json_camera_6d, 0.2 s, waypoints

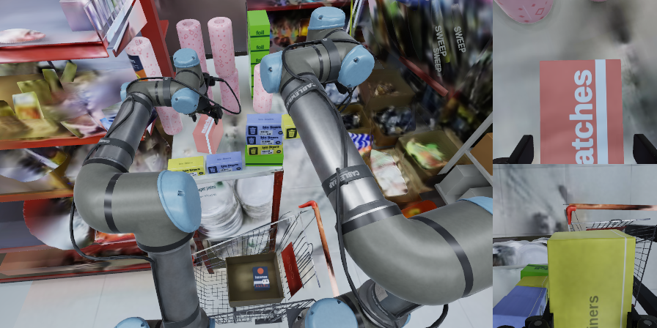R 181 -126 820, 3 64 77, 7 77 -64, 57. L -162 -171 1061, 8 47 88, 98 15 -16, 88. Camera 830, -3 -63 -77
{"right": {"position": [0.181, -0.126, 0.820], "rotation": [0.998, -0.067, 0.021, 0.065, 0.766, -0.640], "gripper": 0.057}, "left": {"position": [-0.162, -0.171, 1.061], "rotation": [0.205, -0.873, 0.442, 0.976, 0.145, -0.165], "gripper": 0.088}}

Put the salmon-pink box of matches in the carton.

{"right": {"position": [0.181, -0.126, 0.820], "rotation": [0.998, -0.067, 0.021, 0.065, 0.766, -0.640], "gripper": 0.017}, "left": {"position": [-0.161, -0.163, 1.071], "rotation": [0.206, -0.873, 0.443, 0.975, 0.146, -0.166], "gripper": 0.087}}
